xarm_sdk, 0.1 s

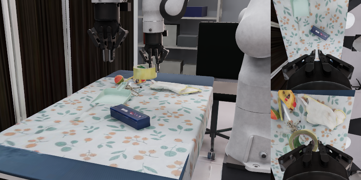R 428 -170 127, -4 -1 -100, -100 -6 4, 16. L 441 238 246, -1 0 -100, -100 -1 1, 12. Camera 15 1061 406, 36 -89 -28, -93 -38 0
right.set_servo_cartesian([427.6, -169.9, 126.8, 177.6, -0.6, -86.7])
right.set_gripper_position(163)
left.set_servo_cartesian([441.2, 238.4, 246.5, 179.6, -0.1, -89.3])
left.set_gripper_position(116)

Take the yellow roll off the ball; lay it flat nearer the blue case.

right.set_servo_cartesian([394.2, -140.3, 131.6, 180.2, -0.2, -87.2])
right.set_gripper_position(0)
left.set_servo_cartesian([441.0, 238.4, 246.6, 179.6, 0.1, -89.2])
